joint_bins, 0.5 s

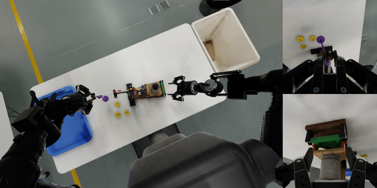R joints 51 -40 -21 87 63 -1 -1, 301 -153 91, 28 54 -80, -91 42 -3, 62. L joints -121 22 75 -91 105 20 -26, 381 252 244, 21 -29 -93, 95 -15 26, 22. Camera 235 51 926, 11 -4 -99, -33 -94 0

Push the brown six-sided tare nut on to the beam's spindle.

128 128 128 128 128 128 128 181 131 132 128 134 131 138 122 0
